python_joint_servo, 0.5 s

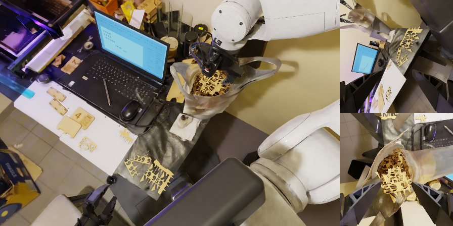R joints -95 54 84 -127 47 6 53, 287 -296 300, 0 0 -100, 97 26 0, 74. L joints 64 7 7 -115 40 -19 30, 192 214 102, 40 -76 -51, -55 25 -80, 88. Camera 113 7 848, 26 -19 -95, -59 -81 0
right.servo_j([-1.663, 0.942, 1.466, -2.220, 0.824, 0.098, 0.922])
right.gripper.move(0.074)
left.servo_j([1.113, 0.115, 0.119, -2.013, 0.692, -0.332, 0.519])
left.gripper.move(0.088)

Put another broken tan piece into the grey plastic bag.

right.servo_j([-1.758, 0.934, 1.459, -2.237, 0.800, 0.121, 0.822])
right.gripper.move(0.059)
left.servo_j([1.144, 0.094, 0.157, -1.991, 0.815, -0.266, 0.602])
